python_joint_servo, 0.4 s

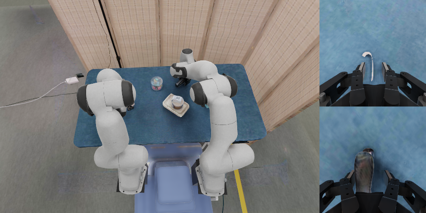R joints 14 47 -2 -89 2 134 14, 683 -102 25, -2 -1 -100, -74 -68 2, 54. L joints 2 17 9 -144 -75 153 88, 452 308 28, 25 -36 -90, -80 -60 1, 34. Camera -187 41 1179, 48 3 -88, 2 -100 -2
right.servo_j([0.242, 0.815, -0.036, -1.547, 0.029, 2.342, 0.240])
right.gripper.move(0.054)
left.servo_j([0.027, 0.292, 0.154, -2.511, -1.306, 2.673, 1.533])
left.gripper.move(0.034)

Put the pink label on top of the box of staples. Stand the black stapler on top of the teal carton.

right.servo_j([0.237, 0.840, -0.030, -1.520, 0.036, 2.358, 0.244])
right.gripper.move(0.014)
left.servo_j([0.027, 0.293, 0.151, -2.513, -1.334, 2.686, 1.563])
left.gripper.move(0.000)
